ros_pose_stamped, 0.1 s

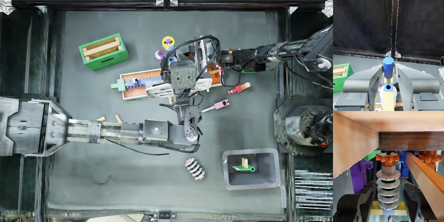R 184 -15 92, -12 99 2, -99 -12 0, 40. L 176 -16 220, 95 15 -27, 16 -99 0, 16. Camera -5 -7 717, 7 1 -100, 1 -100 0
right_pose: {position: {x: 0.1845, y: -0.0147, z: 0.0924}, orientation: {x: -0.523, y: 0.465, z: 0.536, w: 0.473}}
right_gripper: {position: 0.0404}
left_pose: {position: {x: 0.1758, y: -0.0161, z: 0.2201}, orientation: {x: -0.796, y: -0.064, z: -0.600, w: 0.049}}
left_gripper: {position: 0.0159}

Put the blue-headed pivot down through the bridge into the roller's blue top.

right_pose: {position: {x: 0.1835, y: -0.0157, z: 0.0903}, orientation: {x: -0.525, y: 0.468, z: 0.535, w: 0.469}}
right_gripper: {position: 0.0000}
left_pose: {position: {x: 0.1778, y: -0.0154, z: 0.2179}, orientation: {x: -0.791, y: -0.067, z: -0.606, w: 0.048}}
left_gripper: {position: 0.0000}
